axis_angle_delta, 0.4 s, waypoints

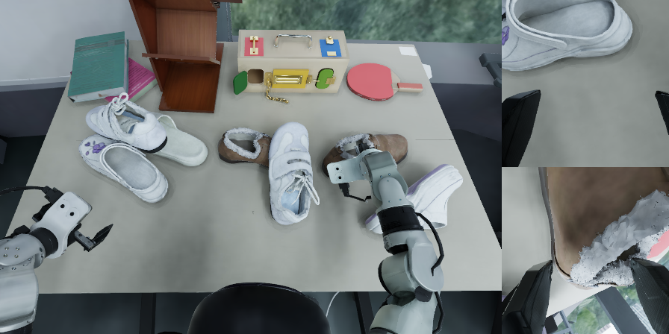R 445 -253 78, 55 -18 -82, 81 35 47, 57. L 250 336 139, 69 -15 -71, -51 -79 -33, 81. Camera 89 6 688, 47 3 -88, 7 -100 0

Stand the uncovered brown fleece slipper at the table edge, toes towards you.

right position: 0.5 -0.7 -2.4; rotation: -0.71 0.70 0.10 0.9; gripper: 5.6
left position: 0.0 0.0 0.0; rotation: -0.33 0.92 -0.22 0.1
